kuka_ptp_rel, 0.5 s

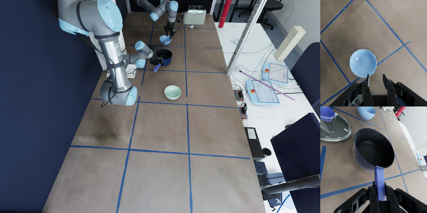R joints 10 -59 98 -64 66 -4, 356 -6 67, 52 28 -81, 85 -18 49, 28. L joints -46 -103 -112 -82 -122 -103, 417 385 123, -11 10 -99, 77 -62 -15, 47. Camera 427 -1131 987, -4 58 -82, 100 6 -1

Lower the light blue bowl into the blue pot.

R: GRIP(0.0)
L: PTP_REL {A1 -0.12, A2 -0.12, A3 0.23, A4 -0.06, A5 -0.11, A6 0.14}
L: GRIP(43.9)
